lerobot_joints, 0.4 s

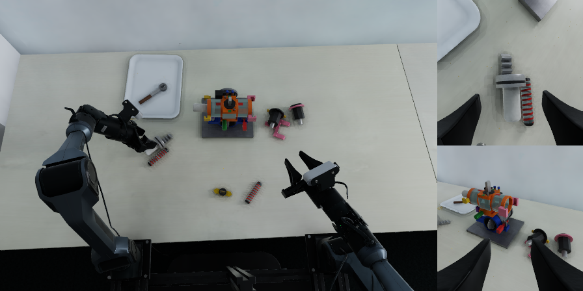R joints 17 46 -6 -33 -26 31, 232 -182 207, 87 42 -25, 43 -90 -1, 41. L joints 11 112 -67 -41 60 82, 357 252 71, 10 -58 -81, -72 -60 35, 73. Camera -5 42 993, 34 -2 -94, -3 -100 1
{"right_j1.pos": 16.7, "right_j2.pos": 46.5, "right_j3.pos": -6.1, "right_j4.pos": -33.1, "right_j5.pos": -25.8, "right_j6.pos": 31.4, "right_grip.pos": 42, "left_j1.pos": 11.5, "left_j2.pos": 111.5, "left_j3.pos": -67.2, "left_j4.pos": -41.0, "left_j5.pos": 60.1, "left_j6.pos": 82.5, "left_grip.pos": 74}

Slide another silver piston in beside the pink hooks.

{"right_j1.pos": 16.7, "right_j2.pos": 46.5, "right_j3.pos": -6.1, "right_j4.pos": -33.1, "right_j5.pos": -25.8, "right_j6.pos": 31.4, "right_grip.pos": 42, "left_j1.pos": 6.0, "left_j2.pos": 110.6, "left_j3.pos": -59.4, "left_j4.pos": -44.4, "left_j5.pos": 46.3, "left_j6.pos": 86.0, "left_grip.pos": 74}
